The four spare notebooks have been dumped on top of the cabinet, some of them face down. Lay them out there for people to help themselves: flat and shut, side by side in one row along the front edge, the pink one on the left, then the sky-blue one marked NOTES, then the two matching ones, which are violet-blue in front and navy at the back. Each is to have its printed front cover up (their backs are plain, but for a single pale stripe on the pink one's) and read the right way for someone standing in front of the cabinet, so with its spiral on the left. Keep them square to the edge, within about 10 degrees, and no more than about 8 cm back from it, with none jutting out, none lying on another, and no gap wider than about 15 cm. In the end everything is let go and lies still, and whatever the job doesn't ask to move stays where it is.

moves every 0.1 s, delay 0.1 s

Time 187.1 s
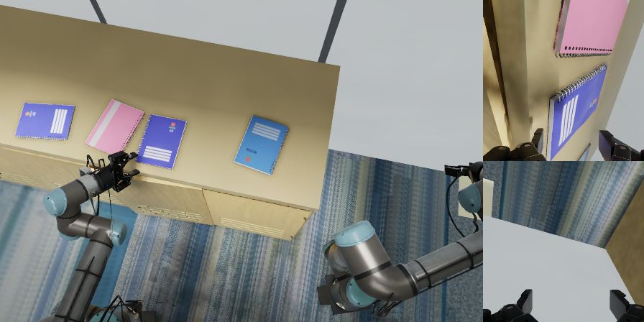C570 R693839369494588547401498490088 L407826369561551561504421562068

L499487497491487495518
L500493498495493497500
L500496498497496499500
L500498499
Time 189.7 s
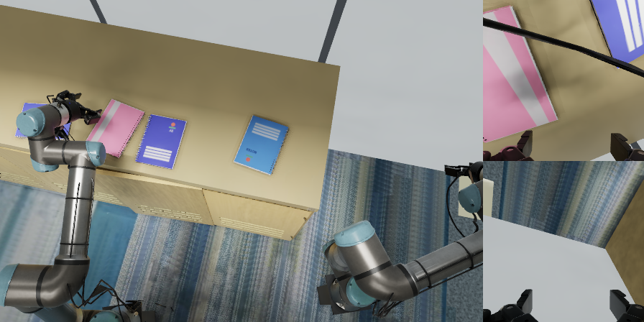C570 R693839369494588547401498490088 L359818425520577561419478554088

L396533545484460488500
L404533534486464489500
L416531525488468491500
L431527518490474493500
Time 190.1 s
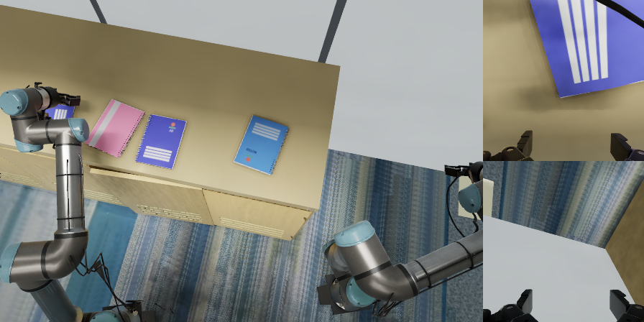C570 R693839369494588547401498490088 L334825436509583555404493526088

L449521511493481495500
L467515507495488497500
L480510504497493498500
L489506502498497499500
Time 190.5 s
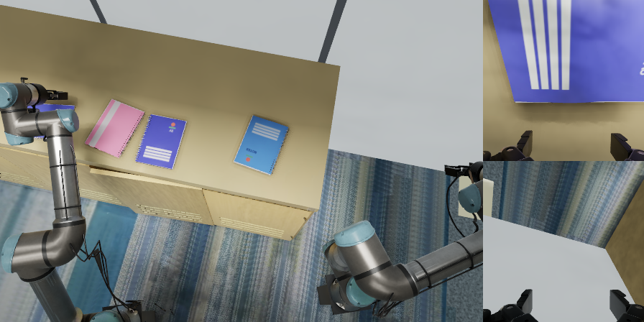C570 R693839369494588547401498490088 L320830439504586551400499509088

L494504501
L496503501
L497503501
L498503501
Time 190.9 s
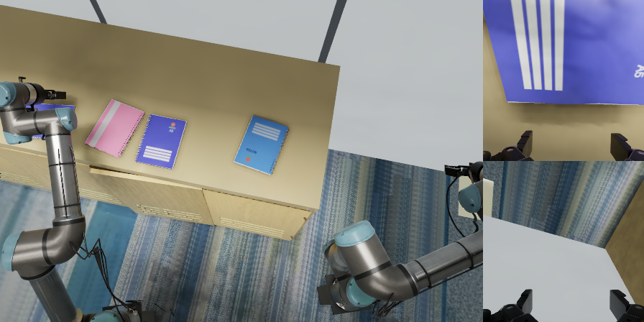C570 R693839369494588547401498490088 L319830439503587550400500507088

L498503501
L498503500
L498503500
L499503500
L499503500
L499503500
L499502501
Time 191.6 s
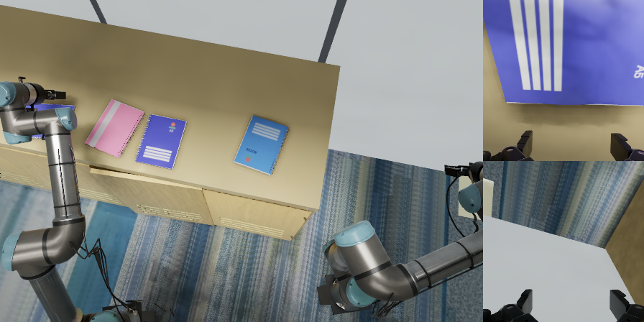C570 R693839369494588547401498490088 L318831439503587549400500507088

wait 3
L498507499501499500500
L496512498
L496518497
L495519495500498500500
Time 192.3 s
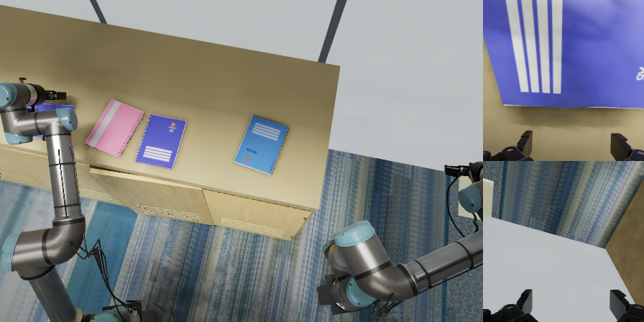C570 R693839369494588547401498490088 L318833440503587550400500507088

L495520495
L497516490500500500500
L499510485500502500500
L500505480500504500500
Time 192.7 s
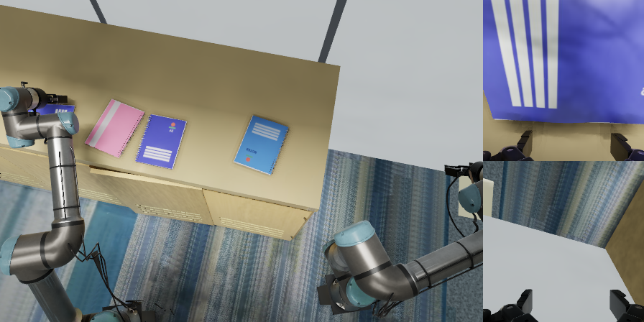C570 R693839369494588547401498490088 L317837438503587550400500506088

L502502477500506500500
L502500475500507500500
L502500478500507500500
L502500477500507500500
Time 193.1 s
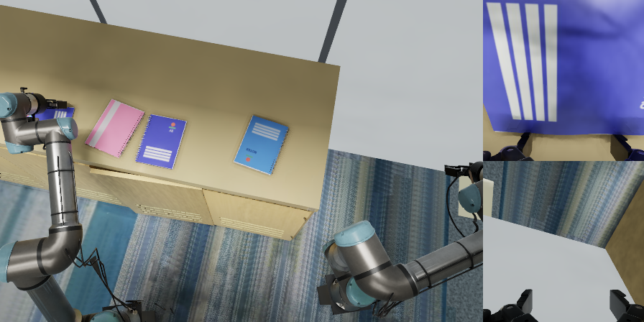C570 R693839369494588547401498490088 L318838433505587549401500510088

L502500477500508500500
L503499476500509500500
L503499476500510500500
L502499475500510500500
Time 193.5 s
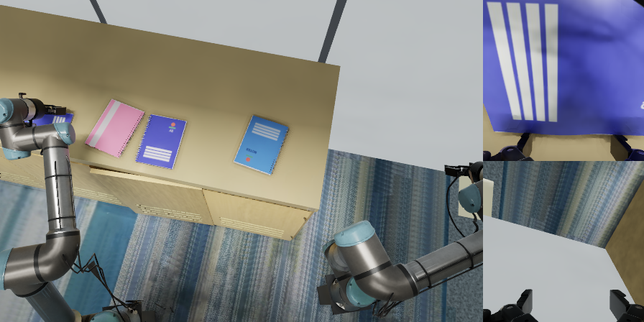C570 R693839369494588547401498490088 L318838428508587549401500517088

L502499475500510500500
L501500475500510500500
L501500475500510500500
L500500475500510500500
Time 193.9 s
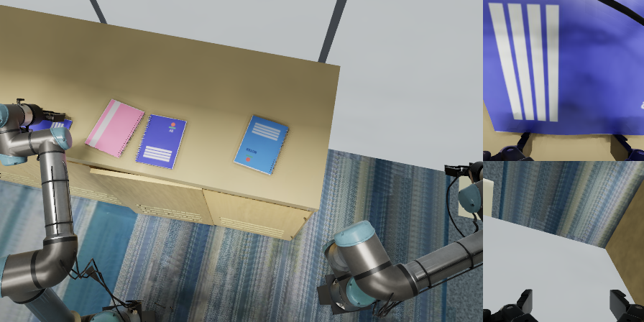C570 R693839369494588547401498490088 L319838422512587548403500525088

L499500475500510500500
L499500476500510500500
L499500478500509500500
L499500480500508500500
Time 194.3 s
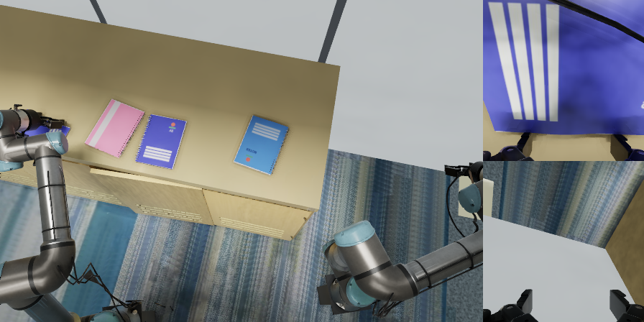C570 R693839369494588547401498490088 L319838417516587547406500533088

L499500486500506500500
L500500490500504500500
L500494495500502500490
L501488499500501500490
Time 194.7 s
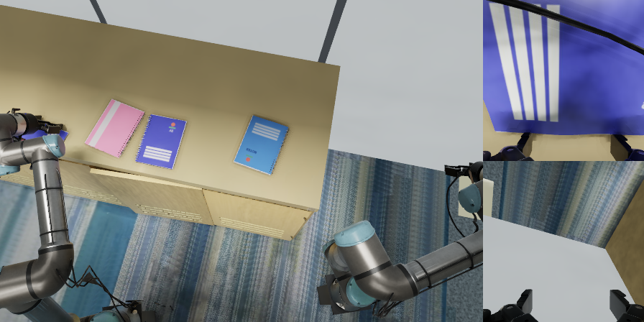C570 R693839369494588547401498490088 L319838413519587546408500538088

L501483502504503506475
L501478504509505513476
L501477504513507519470
L502475504517509523471
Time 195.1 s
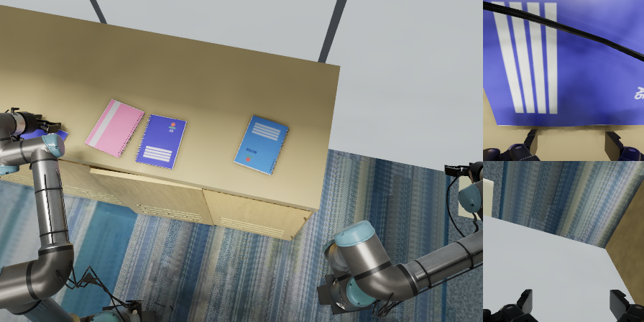C570 R693839369494588547401498490088 L319835414516586548409495540071

L501481503513507518484
L501486502509505513486
L501492501505503507500
L501496500503501504500
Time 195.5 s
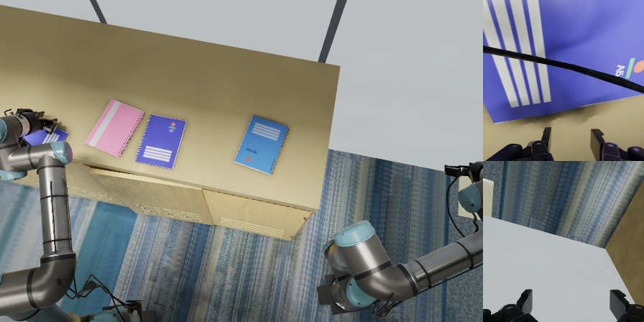C570 R693839369494588547401498490088 L319830415506582557413476544049

L501498499
hold
hold
hold
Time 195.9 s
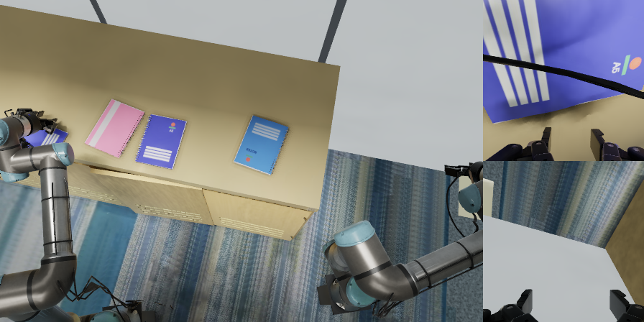C570 R693839369494588547401498490088 L319829415505581558414473544049

hold
hold
L501498498
L502496493502502503500
L504492484505504507500
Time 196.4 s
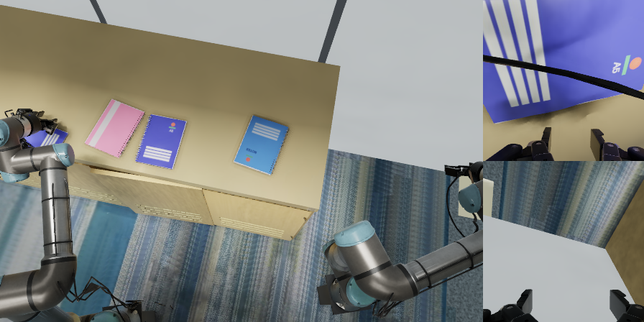C570 R693839369494588547401498490088 L319829414504581558414473544049

L507488473509506512500
L509484461512507517500
L510482449515508521500
L510483438517509524500
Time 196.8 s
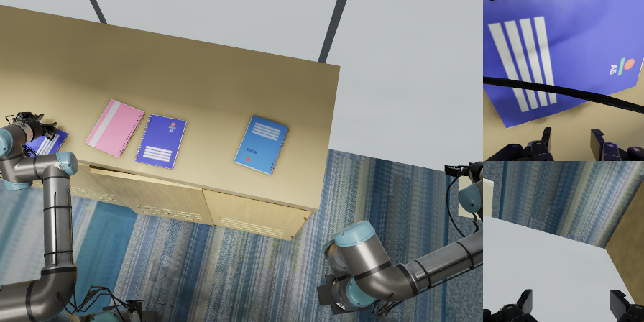C570 R693839369494588547401498490088 L321827409500577563419463545049

L509485428518509526500
L508489420519509527500
L506494415519507527500
L504499414518506526500
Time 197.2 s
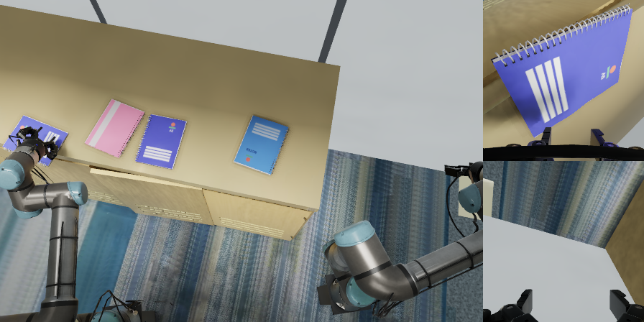C570 R693839369494588547401498490088 L323822392490566574433440544049

L501504417517505524500
L499507424514503521500
L498508436512502517500
L498508452509501512500
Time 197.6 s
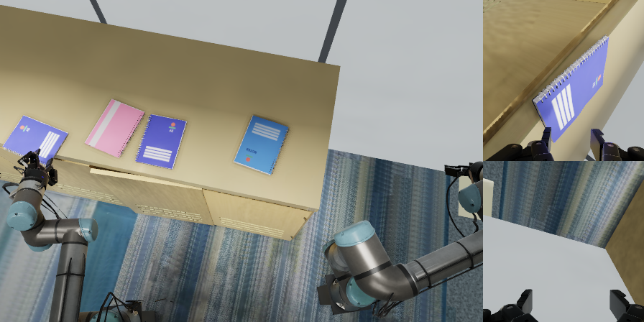C570 R693839369494588547401498490088 L324822372481552583449422537049

L499506469506501508500
L499504482503501504500
L500502491
L500501496
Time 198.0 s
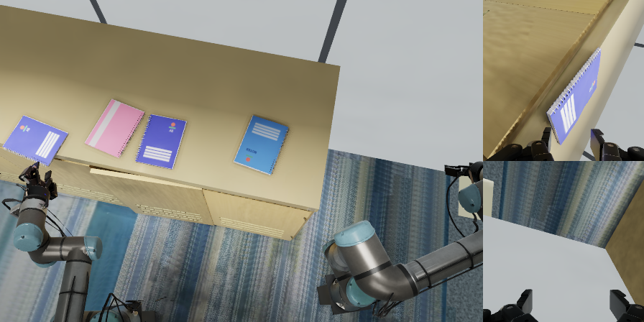C570 R693839369494588547401498490088 L324824363477545586456416532049

hold
hold
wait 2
L498505502505499507500
L498510503510498513500
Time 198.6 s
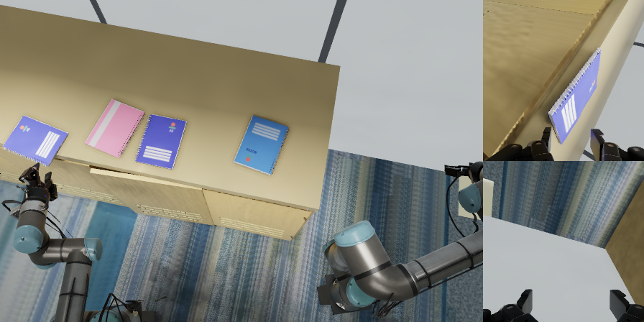C570 R693839369494588547401498490088 L324824362478545587457416532049

L498515504514497520500
L498517504517497523500
L498519503518497525500
L498519502519497526500
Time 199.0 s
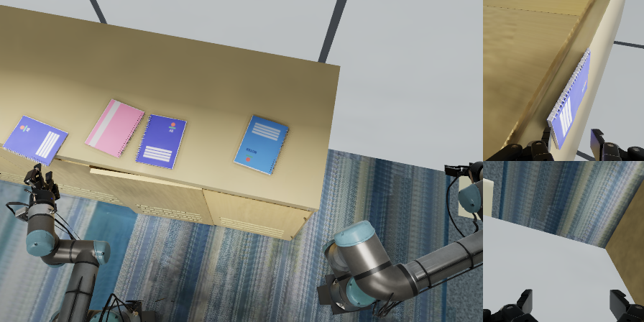C570 R693839369494588547401498490088 L324827363470532590469408523049

L498519502520497527500
L499519502520497527500
L497519505515498520500
L496518508510498514500
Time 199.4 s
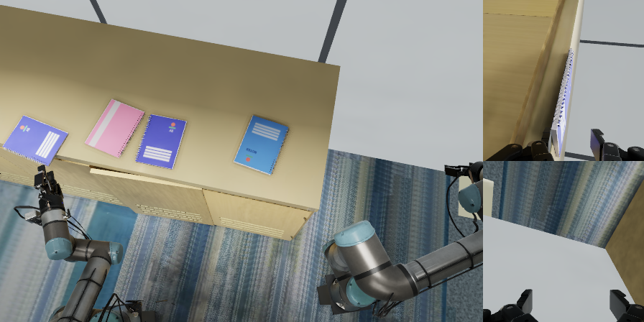C570 R693839369494588547401498490088 L323831365464510593491401507049

L496514509506499508500
L495511513503499504500
L493507516
L493504519
